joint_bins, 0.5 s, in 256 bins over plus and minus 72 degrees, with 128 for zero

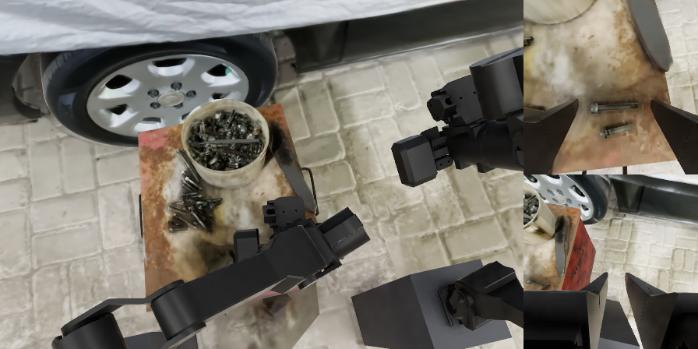R joints 13 60 65 -65 2 2, 242 -258 206, 49 9 -87, 18 -98 0, 20. L joints -71 111 71 -40 -23 -63, 183 -28 18, 41 -2 -91, -11 -99 -3, 86. Camera 32 48 759, 35 -8 -93, -21 -98 0

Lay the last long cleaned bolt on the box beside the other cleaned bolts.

128 128 128 128 128 128 60 146 100 104 143 137 175 255
